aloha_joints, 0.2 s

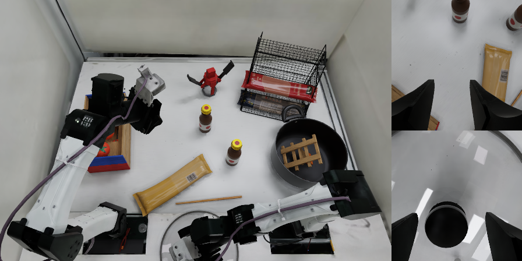R joints 99 85 46 -12 -10 -18, -72 39 60, -27 58 -77, 88 48 5, 75. L joints -18 64 78 -52 22 18, 264 161 293, 56 -59 -58, -73 -69 0, 40. Camera -155 46 951, 49 -1 -87, 0 -100 1
[-0.322, 1.126, 1.368, -0.912, 0.386, 0.309, 0.46, 1.730, 1.480, 0.799, -0.216, -0.170, -0.307, 0.85]

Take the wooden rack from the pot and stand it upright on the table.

[-0.322, 1.126, 1.368, -0.912, 0.386, 0.309, 0.46, 1.720, 1.424, 0.836, -0.347, -0.191, -0.314, 0.86]
